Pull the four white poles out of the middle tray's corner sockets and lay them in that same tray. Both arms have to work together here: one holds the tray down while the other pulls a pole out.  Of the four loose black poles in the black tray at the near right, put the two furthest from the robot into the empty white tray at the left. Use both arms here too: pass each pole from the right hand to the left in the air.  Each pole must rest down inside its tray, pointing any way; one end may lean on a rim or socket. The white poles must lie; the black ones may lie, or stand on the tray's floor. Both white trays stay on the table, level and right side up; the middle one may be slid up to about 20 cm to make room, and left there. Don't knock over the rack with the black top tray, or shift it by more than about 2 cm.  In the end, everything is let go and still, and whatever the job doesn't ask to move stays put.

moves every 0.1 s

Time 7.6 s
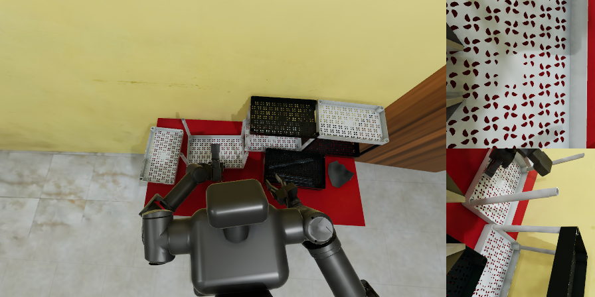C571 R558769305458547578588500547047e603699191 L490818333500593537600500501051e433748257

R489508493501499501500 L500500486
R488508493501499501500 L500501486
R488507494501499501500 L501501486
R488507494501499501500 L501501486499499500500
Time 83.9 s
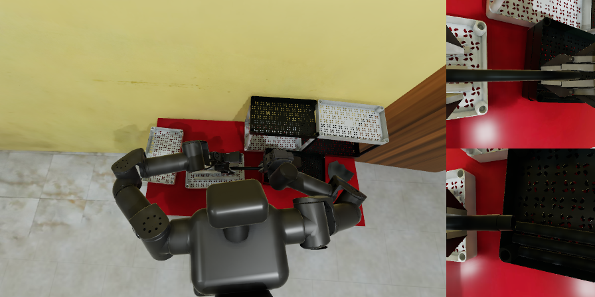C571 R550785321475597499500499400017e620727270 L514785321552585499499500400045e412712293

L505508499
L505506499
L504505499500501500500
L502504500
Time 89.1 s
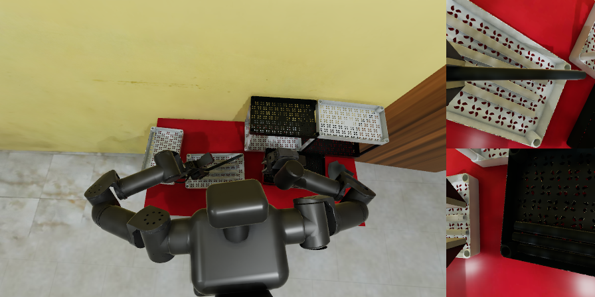C571 R553779320474597499500499400034e625721272 L476794318538591518546498411017e393710269

L469503498499488501490
L467503498500486501490
L468504498500487502490
L470504499500488501490
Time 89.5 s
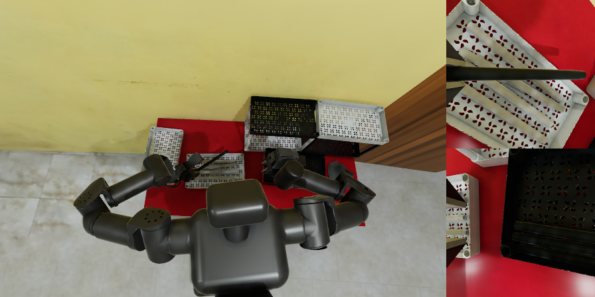C571 R553779320474597499500499400034e625721272 L464795318533591524562499421017e388706261

L467505502500486500490e491492478
L468506502500487501490e493493481
L469506503500487501490
L466505506501486500490
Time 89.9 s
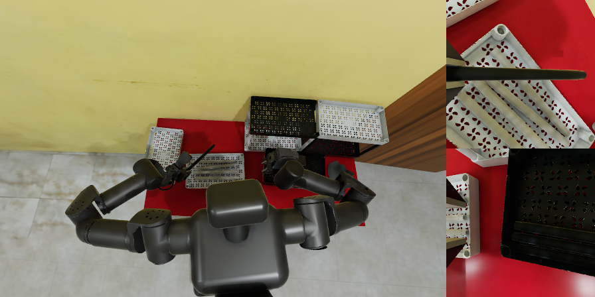C571 R553779320474597499500499400034e625721272 L451797319527591531576499435017e385703254

L467505506501488501490
L467506505501488501490
L466506507501486499490
L467506505501487500490
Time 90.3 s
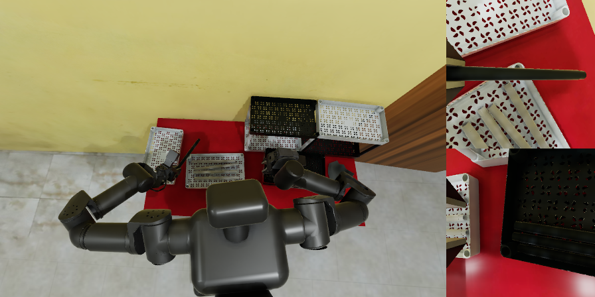C571 R553779320474597499500499400034e625721272 L437799322521590537587500450017e383698250

L468506505502487500490
L468506505502487499490
L468507504501488500490
L482504502500494500490
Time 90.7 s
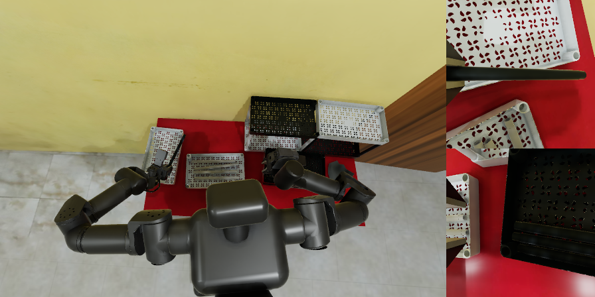C571 R553779320474597499500499400034e625721272 L427801324515589543594501465017e382696247

L487505502501495500490
L486506503502493499490
L484507501501494500490
L487506500500495500490
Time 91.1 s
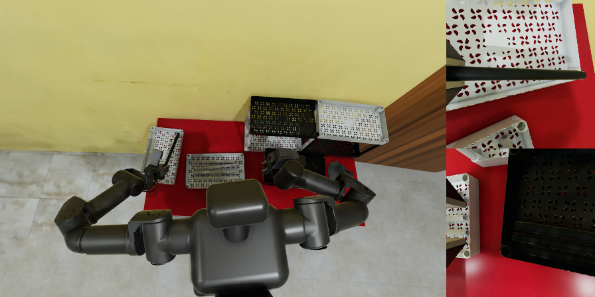C571 R553779320474597499500499400034e625721272 L421802326512588546596501473017e382696246

L490505500500496499490
L492504500500497500490
L495503499
L497503500500498500490
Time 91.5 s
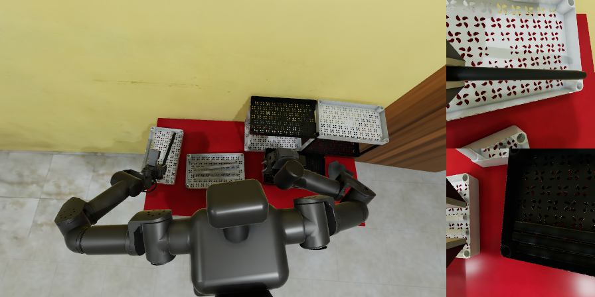C571 R553779320474597499500499400034e625721272 L418803326510588546597501476017e382696246

L496504500500497499490
L496505500
L496505500500498499490
L498503500
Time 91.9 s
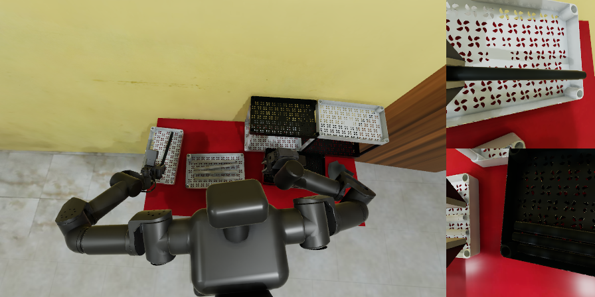C571 R553779320474597499500499400034e625721272 L416805327509588547598500480017e382696246

L500502499
L501501499
L501501499
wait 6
L501505500
L501509500
